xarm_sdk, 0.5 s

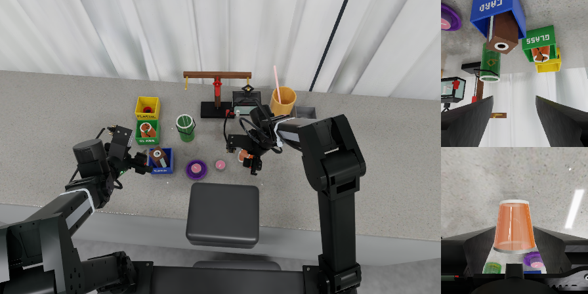R 384 -70 56, 9 28 -96, -99 16 -4, 52. L 337 265 185, 74 -23 -64, 30 96 0, 49. Camera -17 17 920, 45 1 -89, 2 -100 0
right.set_servo_cartesian([384.4, -69.9, 56.1, -177.3, 17.0, -98.2])
right.set_gripper_position(525)
left.set_servo_cartesian([337.3, 264.7, 184.6, 179.9, 50.4, 162.7])
left.set_gripper_position(495)

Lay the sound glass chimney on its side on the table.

right.set_servo_cartesian([354.1, -95.3, 57.1, -178.3, -2.8, -95.0])
right.set_gripper_position(411)
left.set_servo_cartesian([337.3, 264.7, 184.6, 179.8, 50.4, 162.6])
left.set_gripper_position(508)
